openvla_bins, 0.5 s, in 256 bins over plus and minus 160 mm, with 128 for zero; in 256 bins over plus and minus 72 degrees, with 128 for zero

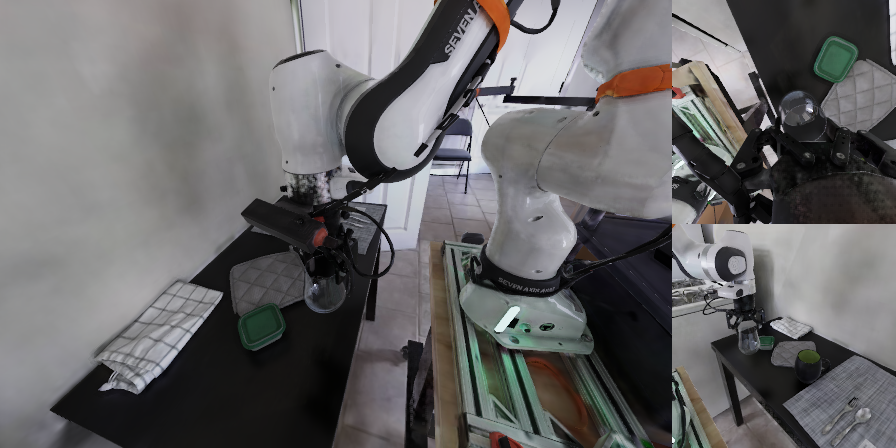R -23 94 460, 4 84 54, -78 -31 54, 74. Camera 481, -4 -84 -54

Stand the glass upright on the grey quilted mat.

97 116 149 128 128 128 98
